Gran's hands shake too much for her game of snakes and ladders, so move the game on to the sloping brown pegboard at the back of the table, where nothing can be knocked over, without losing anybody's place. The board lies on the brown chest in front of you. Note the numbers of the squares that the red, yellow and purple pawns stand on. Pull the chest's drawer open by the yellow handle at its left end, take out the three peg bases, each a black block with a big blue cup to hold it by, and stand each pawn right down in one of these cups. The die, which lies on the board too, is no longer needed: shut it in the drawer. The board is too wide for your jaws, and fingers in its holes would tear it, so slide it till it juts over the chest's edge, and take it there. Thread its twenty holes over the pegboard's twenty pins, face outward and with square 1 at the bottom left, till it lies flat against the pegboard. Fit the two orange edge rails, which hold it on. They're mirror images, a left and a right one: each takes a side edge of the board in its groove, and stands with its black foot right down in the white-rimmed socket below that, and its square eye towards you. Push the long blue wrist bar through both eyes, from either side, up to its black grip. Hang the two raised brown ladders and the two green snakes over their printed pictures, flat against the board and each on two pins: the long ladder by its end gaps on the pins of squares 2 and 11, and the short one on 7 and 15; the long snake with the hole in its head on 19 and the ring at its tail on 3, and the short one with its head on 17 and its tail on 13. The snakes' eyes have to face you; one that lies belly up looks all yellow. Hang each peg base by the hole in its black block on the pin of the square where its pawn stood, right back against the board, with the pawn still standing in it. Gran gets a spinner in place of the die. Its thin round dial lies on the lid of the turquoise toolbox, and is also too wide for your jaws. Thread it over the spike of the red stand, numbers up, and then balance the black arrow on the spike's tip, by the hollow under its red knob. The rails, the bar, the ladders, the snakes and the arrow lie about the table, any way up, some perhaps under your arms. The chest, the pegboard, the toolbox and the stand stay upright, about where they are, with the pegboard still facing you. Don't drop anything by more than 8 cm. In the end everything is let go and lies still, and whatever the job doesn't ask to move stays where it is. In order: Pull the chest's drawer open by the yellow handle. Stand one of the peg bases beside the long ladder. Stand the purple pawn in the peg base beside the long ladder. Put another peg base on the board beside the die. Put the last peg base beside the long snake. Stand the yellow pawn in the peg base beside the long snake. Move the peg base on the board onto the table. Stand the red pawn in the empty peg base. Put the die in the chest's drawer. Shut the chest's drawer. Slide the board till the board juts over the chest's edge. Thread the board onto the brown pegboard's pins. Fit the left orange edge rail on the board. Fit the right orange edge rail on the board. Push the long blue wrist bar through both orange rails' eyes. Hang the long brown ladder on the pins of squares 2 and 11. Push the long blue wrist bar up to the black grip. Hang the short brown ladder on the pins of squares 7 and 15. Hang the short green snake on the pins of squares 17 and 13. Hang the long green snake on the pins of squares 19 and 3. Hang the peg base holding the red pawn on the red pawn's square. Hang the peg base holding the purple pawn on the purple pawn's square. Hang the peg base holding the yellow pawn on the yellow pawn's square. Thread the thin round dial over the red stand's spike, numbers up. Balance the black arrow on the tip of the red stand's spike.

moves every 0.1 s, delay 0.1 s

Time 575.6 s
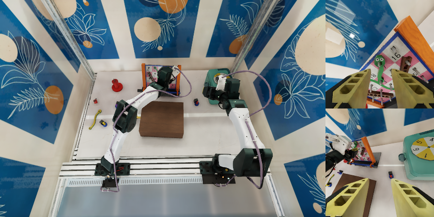C560 R563684391467555576592535515043 L504694439510535593565568468041

L504479496504499497500
L504479496504499497500
L504479496504499497500
L504480496504499497500
L503484497503499497500
L501489499502499498500
L499495501
